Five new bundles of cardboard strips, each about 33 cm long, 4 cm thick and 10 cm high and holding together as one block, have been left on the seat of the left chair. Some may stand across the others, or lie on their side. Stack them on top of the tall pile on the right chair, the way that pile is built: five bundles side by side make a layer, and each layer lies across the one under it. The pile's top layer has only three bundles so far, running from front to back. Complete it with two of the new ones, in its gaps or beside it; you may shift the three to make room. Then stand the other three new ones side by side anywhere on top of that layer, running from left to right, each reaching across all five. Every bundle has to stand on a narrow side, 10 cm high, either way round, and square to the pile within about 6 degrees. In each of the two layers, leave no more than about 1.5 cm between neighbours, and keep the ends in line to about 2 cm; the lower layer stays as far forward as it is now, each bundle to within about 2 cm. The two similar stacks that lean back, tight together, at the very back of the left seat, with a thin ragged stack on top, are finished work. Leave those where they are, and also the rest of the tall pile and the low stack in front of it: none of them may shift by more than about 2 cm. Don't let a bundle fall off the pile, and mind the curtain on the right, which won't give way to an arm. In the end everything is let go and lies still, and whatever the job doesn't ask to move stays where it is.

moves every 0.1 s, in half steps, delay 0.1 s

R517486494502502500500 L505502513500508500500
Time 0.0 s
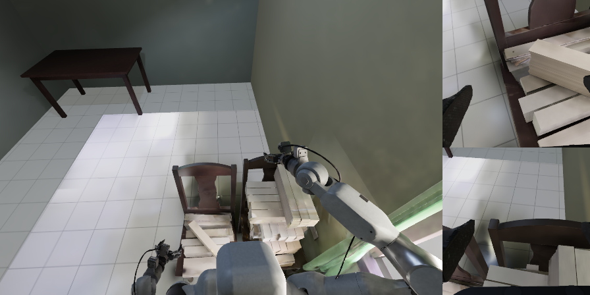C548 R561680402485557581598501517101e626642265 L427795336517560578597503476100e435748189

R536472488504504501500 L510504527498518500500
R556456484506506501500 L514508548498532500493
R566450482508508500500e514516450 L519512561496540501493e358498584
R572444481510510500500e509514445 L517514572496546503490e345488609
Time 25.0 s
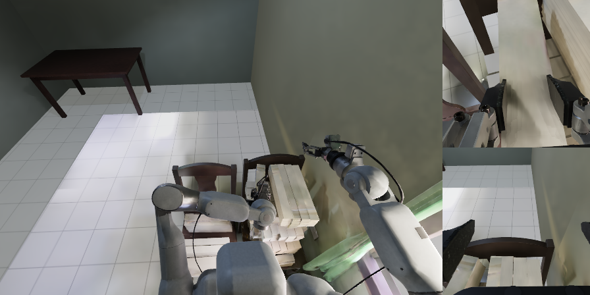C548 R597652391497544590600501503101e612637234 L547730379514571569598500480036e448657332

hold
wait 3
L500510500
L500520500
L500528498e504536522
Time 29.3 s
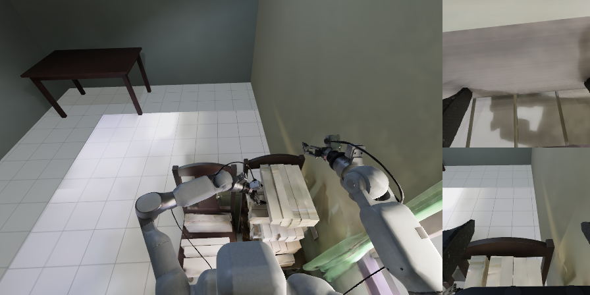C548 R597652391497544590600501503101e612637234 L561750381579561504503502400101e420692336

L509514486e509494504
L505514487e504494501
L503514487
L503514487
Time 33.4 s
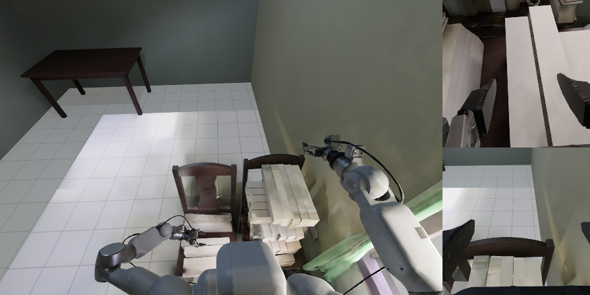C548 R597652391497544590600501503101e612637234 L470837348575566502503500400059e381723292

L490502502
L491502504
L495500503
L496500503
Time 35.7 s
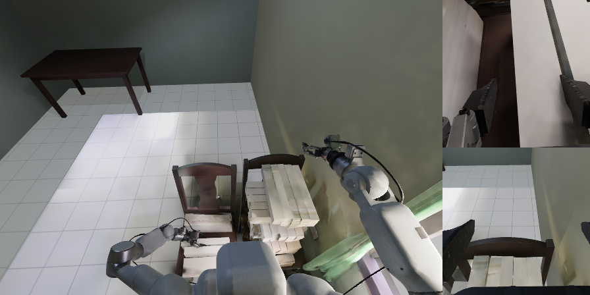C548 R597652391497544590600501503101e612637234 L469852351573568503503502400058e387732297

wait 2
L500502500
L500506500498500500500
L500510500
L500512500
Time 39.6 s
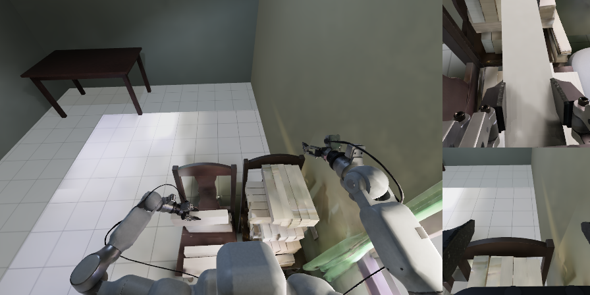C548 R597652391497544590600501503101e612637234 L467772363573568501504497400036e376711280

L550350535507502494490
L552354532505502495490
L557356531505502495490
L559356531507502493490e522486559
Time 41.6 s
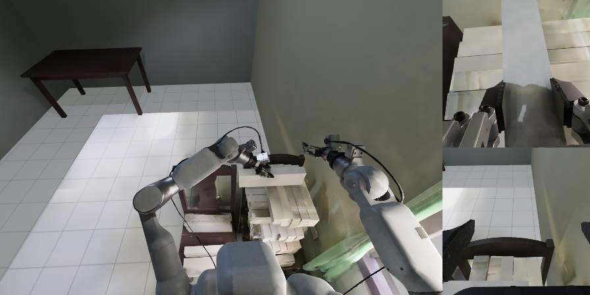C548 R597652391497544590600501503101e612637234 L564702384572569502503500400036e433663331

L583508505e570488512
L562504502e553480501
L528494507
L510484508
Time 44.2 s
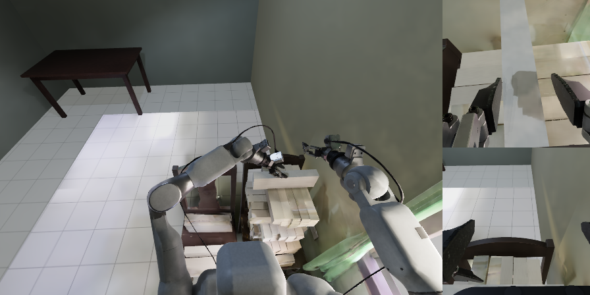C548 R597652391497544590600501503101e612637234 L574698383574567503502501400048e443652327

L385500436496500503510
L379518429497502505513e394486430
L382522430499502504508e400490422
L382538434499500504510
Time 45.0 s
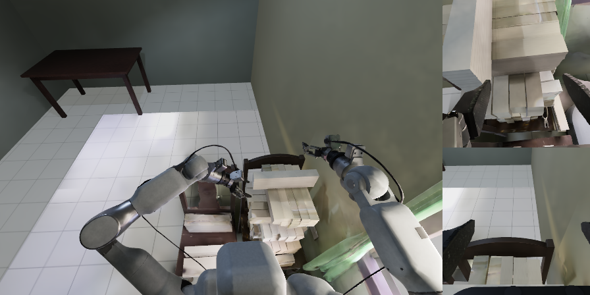C548 R597652391497544590600501503101e612637234 L529704361574567503502503400070e402655301

L429624463e444552467
L443638473
L455642481
L461646481494502501500
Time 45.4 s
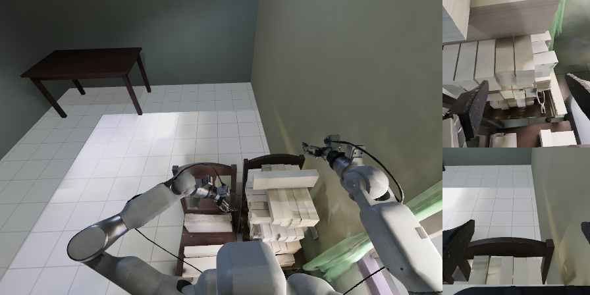C548 R597652391497544590600501503101e612637234 L516726357574567503501503400073e391666295

L463646481494502499500e469576506
L461646477492500500500e468582504
L462642475494500499500
L462638473
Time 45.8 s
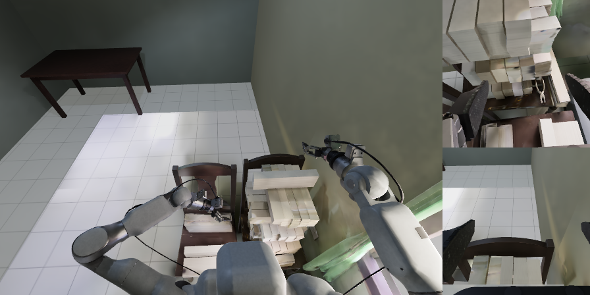C548 R597652391497544590600501503101e612637234 L508752355575566503501503400073e385679296

L457640470492498502500
L454640467492498502500e482568491
L452640465494498501500e481572488
L454634465494498499500
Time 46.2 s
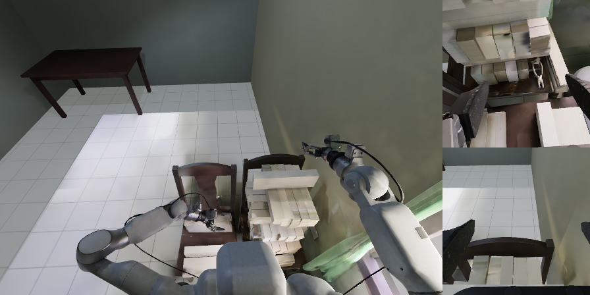C548 R597652391497544590600501503101e612637234 L500778352575567503501503400073e382690295

L451632461494498501500
L445636460495498503500
L444634456494498501500e494556491
L444634454495498503500e494562491
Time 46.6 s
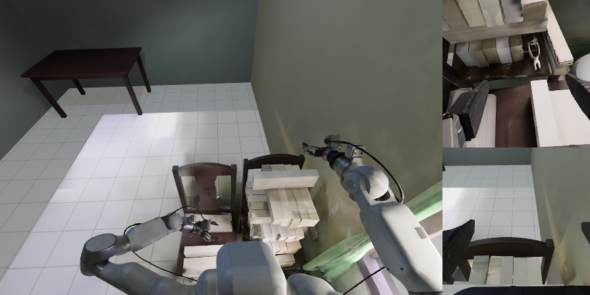C548 R597652391497544590600501503101e612637234 L490802347575566503502503400073e380699294

L444634456494496501500
L450624457494498501500
L450622457495498503500
L462594463495500503500e505542505
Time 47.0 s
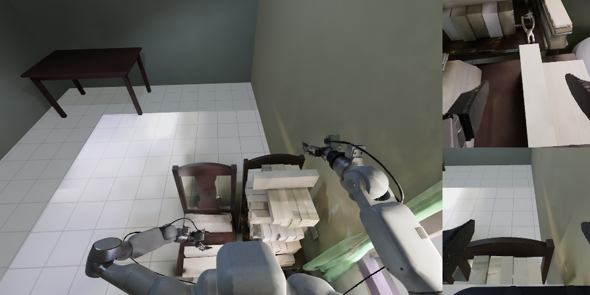C548 R597652391497544590600501503101e612637234 L480826341575566505504503400073e380709294

L471572467495500503500e504536499
L488534482
L495518485
L502506487
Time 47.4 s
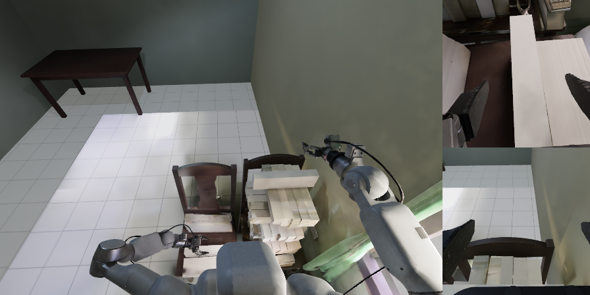C548 R597652391497544590600501503101e612637234 L475836338574567505505502400073e381715295

L502506487
L503506485
L503506485
L502506487
L501504494
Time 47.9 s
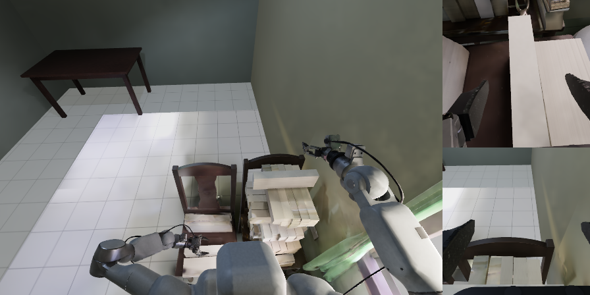C548 R597652391497544590600501503101e612637234 L475837337575567504504501400073e381715295

L499502496
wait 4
L500522500
L500542502498500502500
L498562502
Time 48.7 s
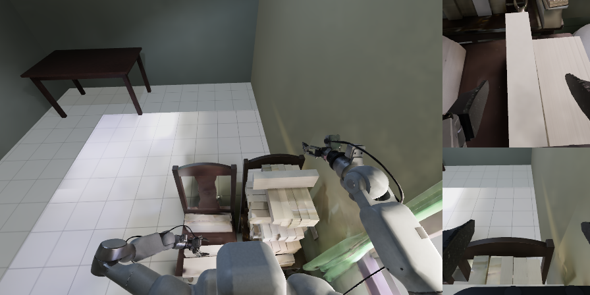C548 R597652391497544590600501503101e612637234 L476840336574567503504500400073e382717296

L499570504500498502500
L496564503
L496550501e513538505
L496526503500500502460e505524497
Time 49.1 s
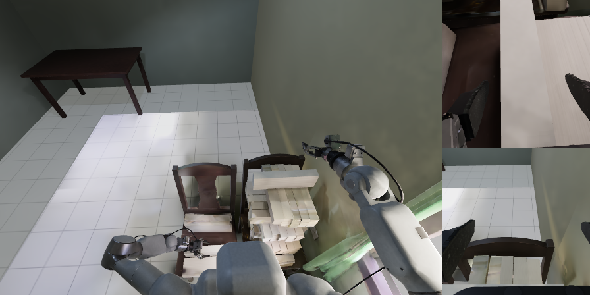C548 R597652391497544590600501503101e612637234 L476852336573568503504500400073e386723302

L499508504500500500460
L502498508502500500460
L501498506502500500460
L502500500500500500464
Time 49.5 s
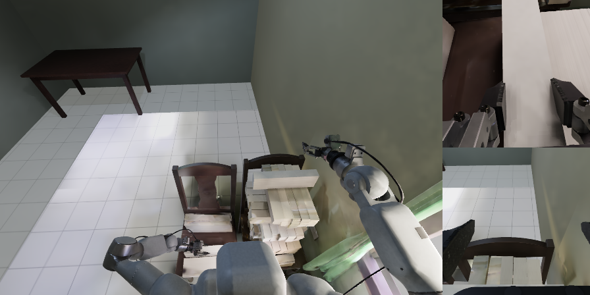C548 R597652391497544590600501503101e612637234 L475854337573568503504500400037e387726301

L502500500500500500464
L502500500500500500464
L502476502
L502452502
L504406511
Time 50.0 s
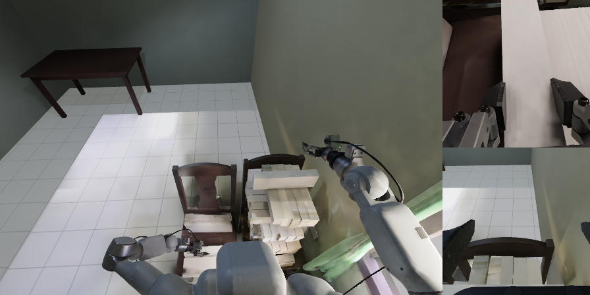C548 R597652391497544590600501503101e612637234 L474853336572570502504499400037e385724300

L511374524503500495490
L511354534505498495490e460446426
L510348541507500494490e465456419
L509346551507500494490
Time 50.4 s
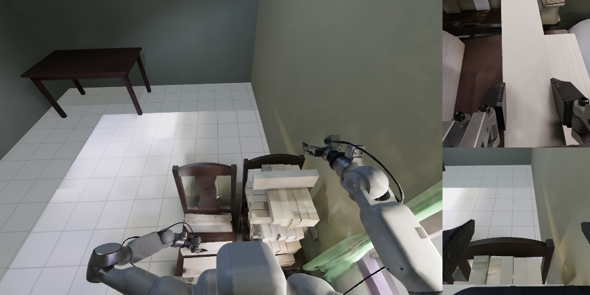C548 R597652391497544590600501503101e612637234 L473832337571570501504498400036e379714289

L506348560507500494490
L500350567509500496490
L494356571510500498490
L496356570507500496490
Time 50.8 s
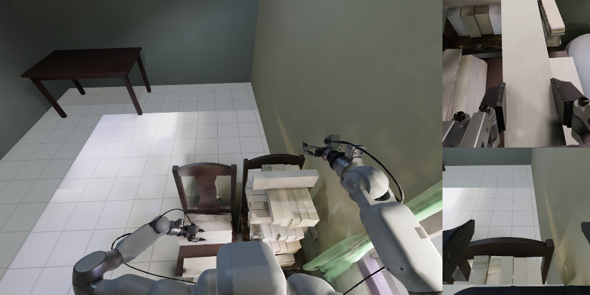C548 R597652391497544590600501503101e612637234 L471805346571570502504499400036e375707279

L498354568507502496490e497496486
L503352563510500498490e498500490
L508350558509498496490
L521346541507502496490
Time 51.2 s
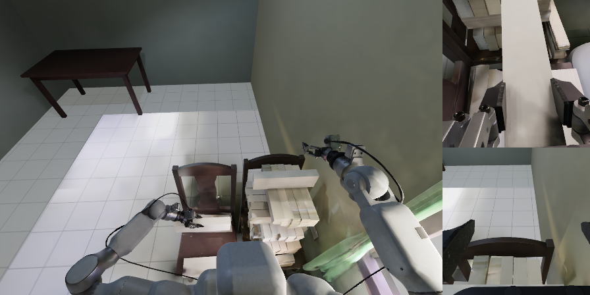C548 R597652391497544590600501503101e612637234 L470780356571570503504500400036e375705277

L525346534509502496490
L536346525509502496490
L542350514509502496490
L551352502509502496490e505494524
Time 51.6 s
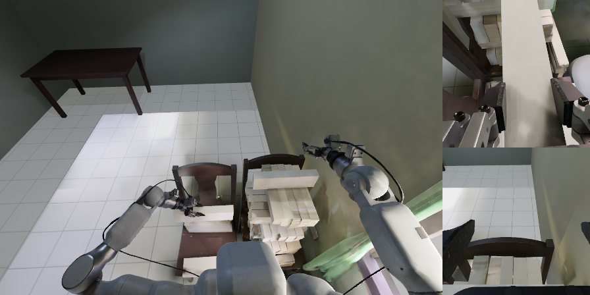C548 R597652391497544590600501503101e612637234 L475753361572569504504502400036e375702279

L556352495507502496490e508494527
L569358488507502494490
L573364487509502496490
L583374489509502496490
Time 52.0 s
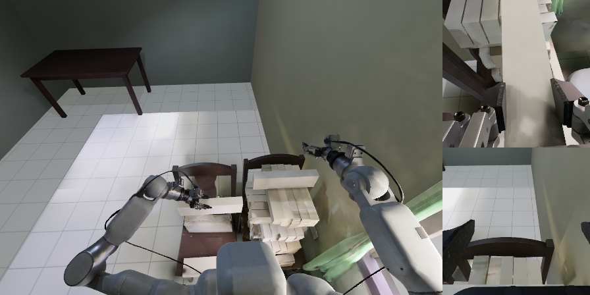C548 R597652391497544590600501503101e612637234 L486728359573568505504503400036e377698285

L596380492509502496490
L609398496508502498490
L611414504508500500490
L615436515506500501490
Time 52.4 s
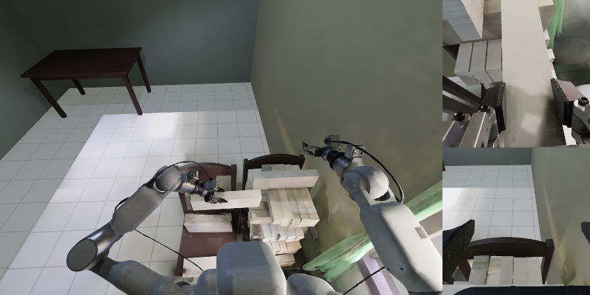C548 R597652391497544590600501503101e612637234 L507708357574567506503506400036e384683296

L622446518
L629462521506500501490e584416560
L633468524508500500490e590428561
L634476526506500499490
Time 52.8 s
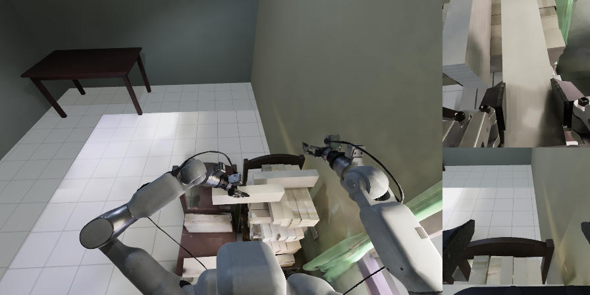C548 R597652391497544590600501503101e612637234 L532701360573568508503507400036e399665308

L636478525
L634480528505500497490
L635482530
L619492535e606472539
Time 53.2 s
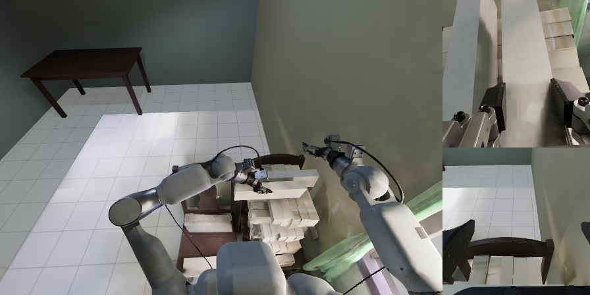C548 R597652391497544590600501503101e612637234 L558701364571569509503509400036e420657321

L606502539e598478531
L574508542
L556502535
L531490522e531488500
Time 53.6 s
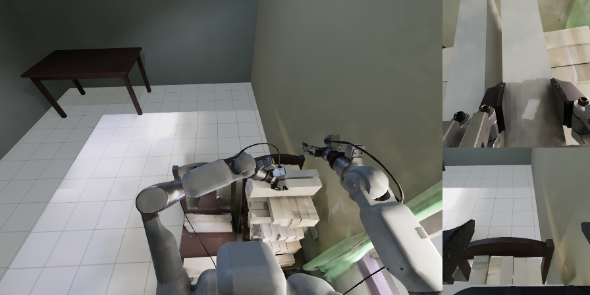C548 R597652391497544590600501503101e612637234 L577706370572569509503510400036e437654328

L515482511e513484493
L506476507
L507476505
L507476505
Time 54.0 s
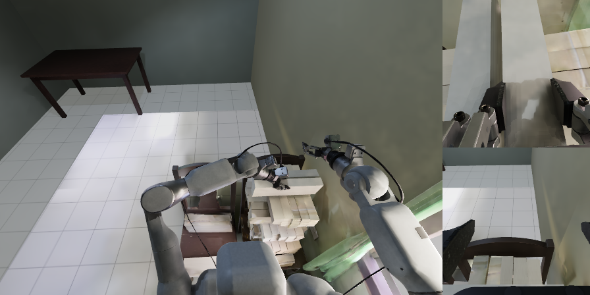C548 R597652391497544590600501503101e612637234 L579707371572569509503509400036e440653328

L507476505
L505480503
L502486502
L502492502
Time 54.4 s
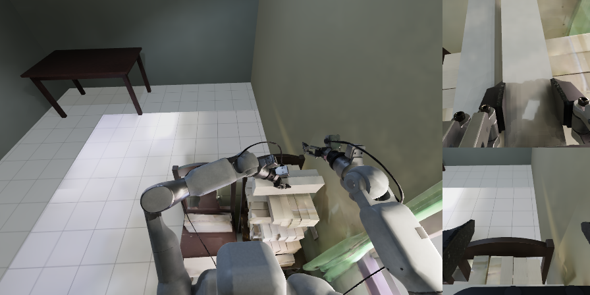C548 R597652391497544590600501503101e612637234 L579705372573568510503510401036e440653328

L500496502
hold
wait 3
L500518500
L500538500
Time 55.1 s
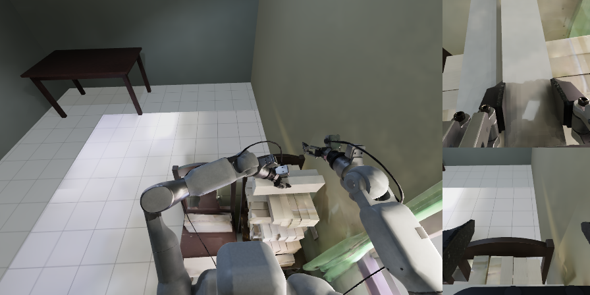C548 R597652391497544590600501503101e612637234 L580704372573567510504511401036e440653328

L498536498498502502514e509486492
L495520497498502502513e513472483
L498502500503500504512
L494520499499498506500
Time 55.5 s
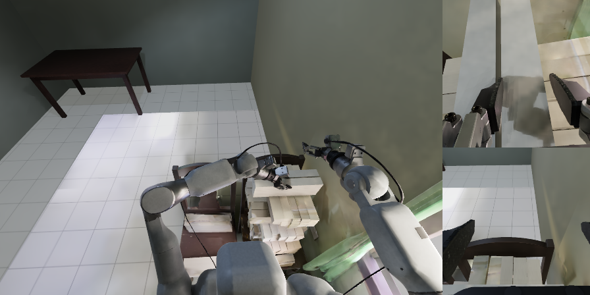C548 R597652391497544590600501503101e612637234 L580705372575566510503512401047e441651326

L489504496497500507500
L481482496497500507500e503470475
L452466477497500505510e474460454
L424466460497498507510
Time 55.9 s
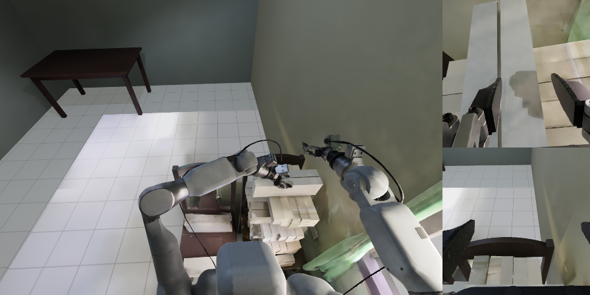C548 R597652391497544590600501503101e612637234 L578700371574566509503511401050e439647322

L402492439497498507521
L394516420495500507516
L388544413494502509523e405494426
L391556414494502509515e411500422
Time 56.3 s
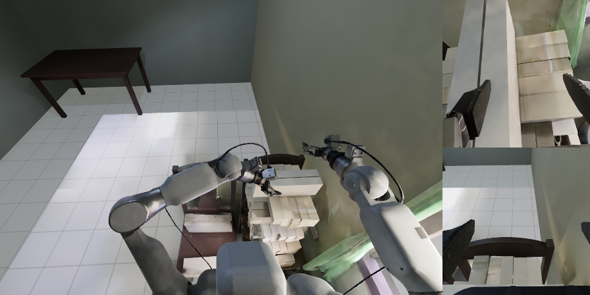C548 R597652391497544590600501503101e612637234 L560694359574567509503510401072e423644310

L394580422494500509519
L399594427493500507512
L409614435493500507512
L419624441493500506507e437542460
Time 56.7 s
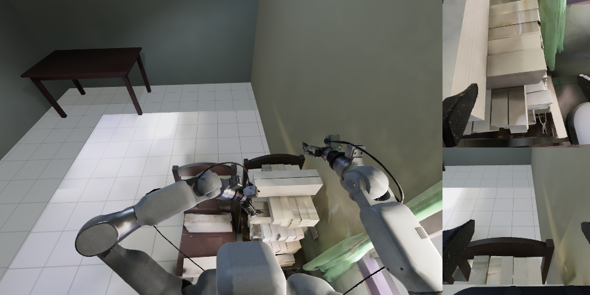C548 R597652391497544590600501503101e612637234 L541705346573568509503509400093e405648297

L430638449493500506506e448544474
L438644458493500506500
L447648460491500506500
L451650461489500506500
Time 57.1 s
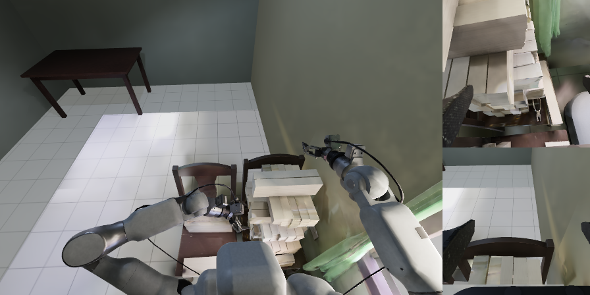C548 R597652391497544590600501503101e612637234 L528728339572568509503510401099e394658292

L453648459491500504500
L451648459491500504500e462586512
L450646455489500504500e461592508
L452644457489500504500
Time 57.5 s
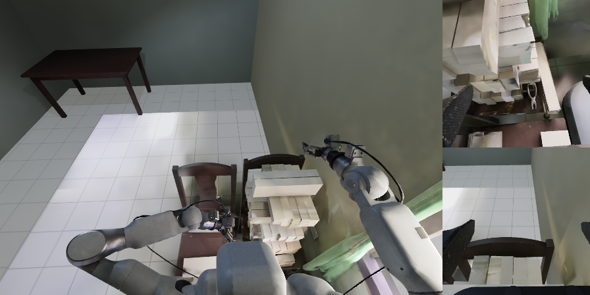C548 R597652391497544590600501503101e612637234 L519754335572569509503509400099e387671293

L450642455489500504500
L446642456489500506500
L444640456489498506500e478572492
L442638457489498506500e479576488
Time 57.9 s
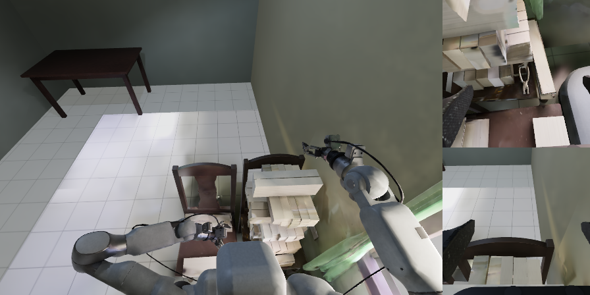C548 R597652391497544590600501503101e612637234 L510779331571570507503507400099e382683293

L442636457489498506500
L440636457491498508500
L436636456492498510500
L435636452490500510500e496554501
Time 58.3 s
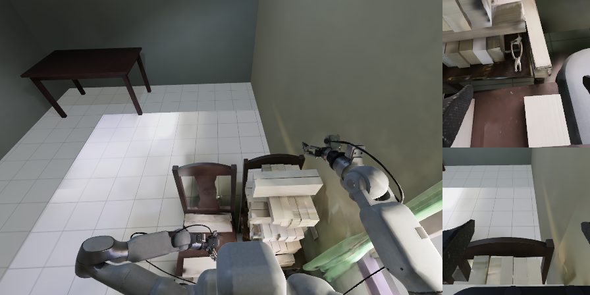C548 R597652391497544590600501503101e612637234 L499803327569572507504506400099e380695292

L433634452490500510500e496556501
L434632456489498508500
L436624458492500510500
L438618456492500510500
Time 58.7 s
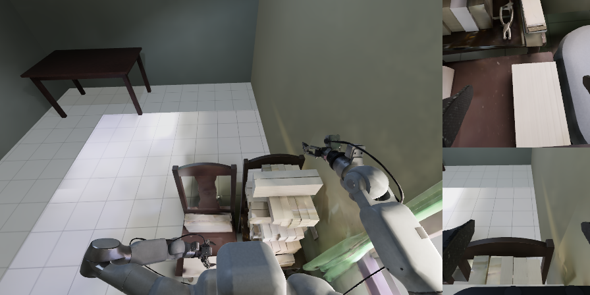C548 R597652391497544590600501503101e612637234 L487827323565576506506503400099e380704293

L455592458493500507500e506542507
L464570463493502507500e502536500
L484536473495502505500
L493518477
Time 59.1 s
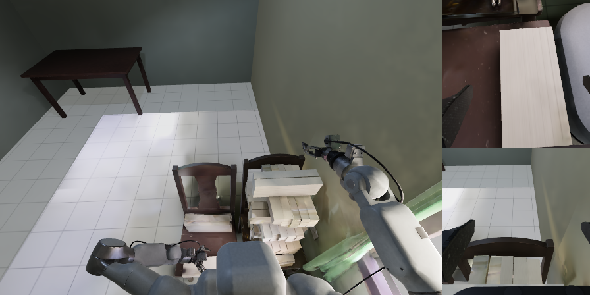C548 R597652391497544590600501503101e612637234 L479842319562578505506502400099e381710295

L499508478
L501508477
L501508477
L500506482
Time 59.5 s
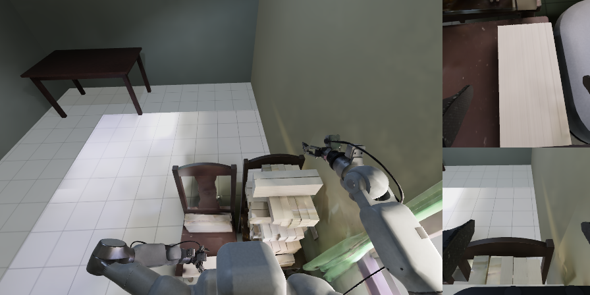C548 R597652391497544590600501503101e612637234 L478843318562579505506501400099e381711295

L500504490
L499502494
hold
hold
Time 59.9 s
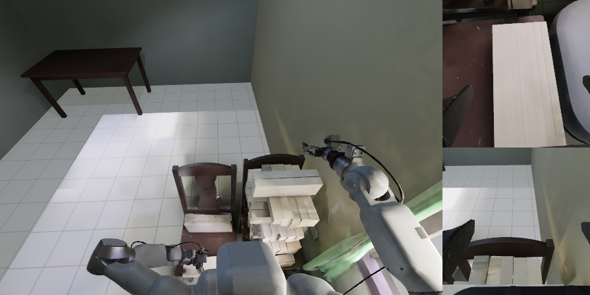C548 R597652391497544590600501503101e612637234 L478844317561579504505501400099e381711296

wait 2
L496508503492500502500
L493514506484500503500
L487526515473500508500
L484534520463502510500
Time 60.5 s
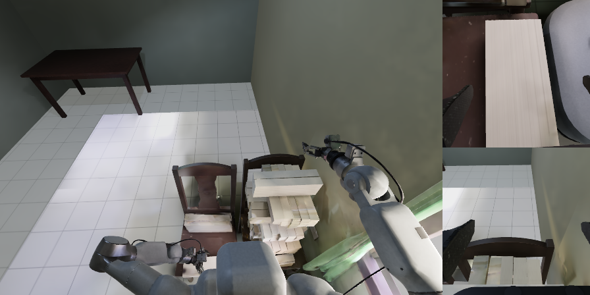C548 R597652391497544590600501503101e612637234 L478846315560580495505490401099e383712300

L479540529461504510500
L475544530457504511500e553540569
L477558525466502511500e554556556
L483570528475500509500
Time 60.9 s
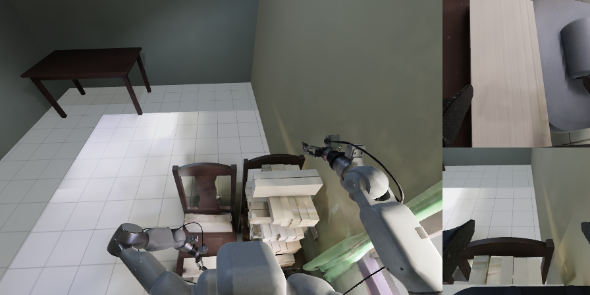C548 R597652391497544590600501503101e612637234 L474853317554578469504461408099e393717313

L489568506487500505500
L494564499
L497536476
L503512463
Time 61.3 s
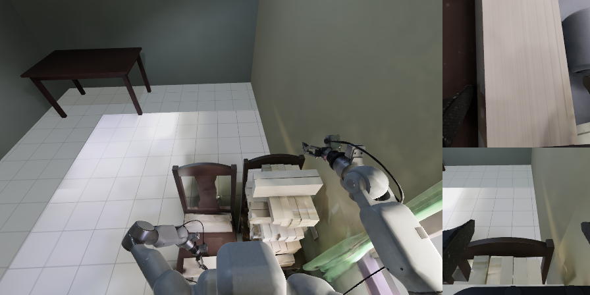C548 R597652391497544590600501503101e612637234 L473865318552577462505453412099e400727318

L504498458e479504476
L503498446e478506474
L505476464
L505454487
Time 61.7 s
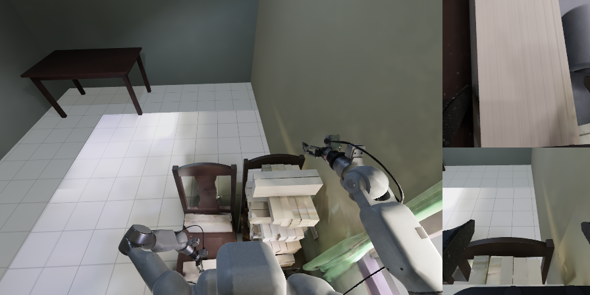C548 R597652391497544590600501503101e612637234 L473865311552577463505454411101e396727315

L506434501510500498500
L507424505520500498500
L513442495534498495500e440458425
L519466494546498495500e443478412
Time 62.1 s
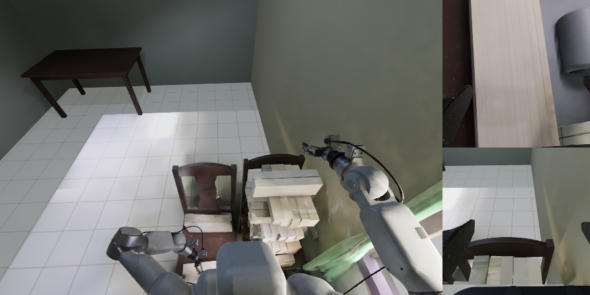C548 R597652391497544590600501503101e612637234 L473854311552581472505464407101e389719308

L520476479545498493500
L524476479544500493500
L520478479544500493500
L520478478545500493500
